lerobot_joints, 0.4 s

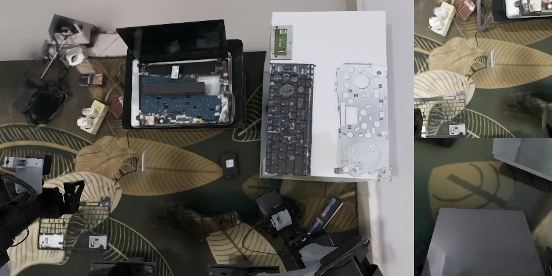R joints -65 142 29 20 -55 -95, 201 -289 14, 73 37 -57, 47 -88 2, 95. L joints 12 78 97 -84 5 12, 279 225 444, 43 -1 -90, -3 -100 -1, 98. Camera 282 -194 1091, 15 12 -98, 0 -99 -12
{"right_j1.pos": -64.9, "right_j2.pos": 141.5, "right_j3.pos": 28.6, "right_j4.pos": 20.2, "right_j5.pos": -55.1, "right_j6.pos": -94.7, "right_grip.pos": 97, "left_j1.pos": 11.9, "left_j2.pos": 78.4, "left_j3.pos": 97.3, "left_j4.pos": -84.0, "left_j5.pos": 5.4, "left_j6.pos": 12.4, "left_grip.pos": 100}

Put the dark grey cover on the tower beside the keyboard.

{"right_j1.pos": -64.9, "right_j2.pos": 141.4, "right_j3.pos": 28.5, "right_j4.pos": 19.9, "right_j5.pos": -54.5, "right_j6.pos": -94.7, "right_grip.pos": 57, "left_j1.pos": 11.9, "left_j2.pos": 78.4, "left_j3.pos": 97.3, "left_j4.pos": -84.0, "left_j5.pos": 5.4, "left_j6.pos": 12.4, "left_grip.pos": 100}
